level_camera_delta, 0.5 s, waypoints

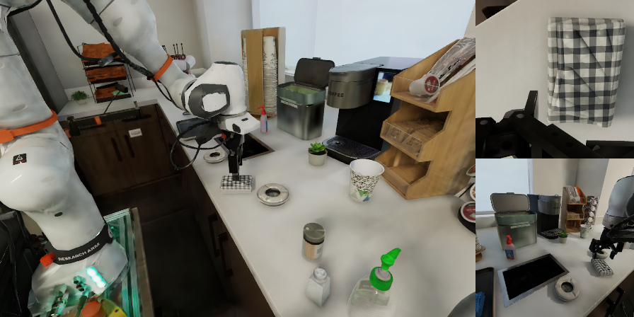R -37 423 650, -1 100 -1, 12 1 99, 88. Camera 484, -4 49 87, 100 9 0

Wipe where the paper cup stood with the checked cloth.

R496535499500500499500
